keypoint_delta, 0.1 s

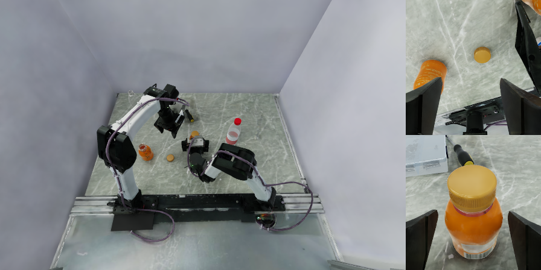R -26 791 453, -5 1 100, 100 1 5, 83. L -157 702 441, 8 99 10, 90 -3 -43, 69. Camera 855, 2 85 52, 100 -2 0

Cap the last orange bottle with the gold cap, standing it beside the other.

R506508483497507502506500500 L504531480505499521481501473
